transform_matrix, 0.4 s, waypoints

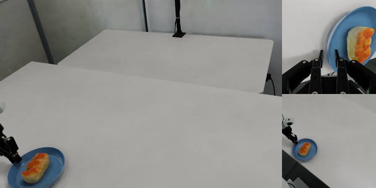R 303 196 37, 3 -43 -90, 11 -90 43, 29. Camera -13 -629 731, 68 49 -55, 51 -85 -12
matrix: 0.994 0.107 0.030 0.303 0.109 -0.898 -0.426 0.196 -0.019 0.426 -0.904 0.037; gripper: 0.029

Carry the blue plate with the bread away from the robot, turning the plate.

matrix: 0.993 0.108 0.045 0.303 0.117 -0.909 -0.400 0.194 -0.002 0.402 -0.915 0.028; gripper: 0.000
